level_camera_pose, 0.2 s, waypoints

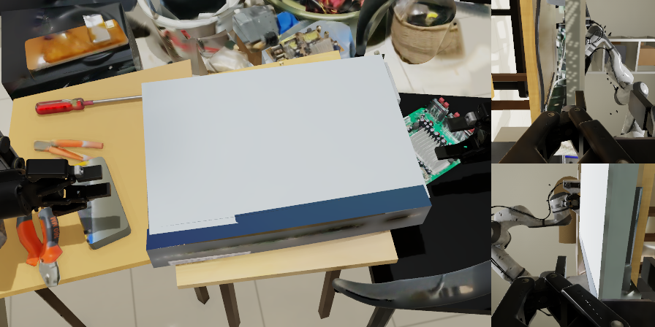R 285 817 529, -99 0 -14, 0 100 -1, 78. L -262 797 454, 99 0 14, 0 -100 0, 51. Camera 884, -4 86 52, 100 4 0
R571704382401500486500600499078 L435699363599500514500400500051

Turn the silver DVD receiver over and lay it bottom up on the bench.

R571704382401499486500600499078 L434699363599500514500400500050
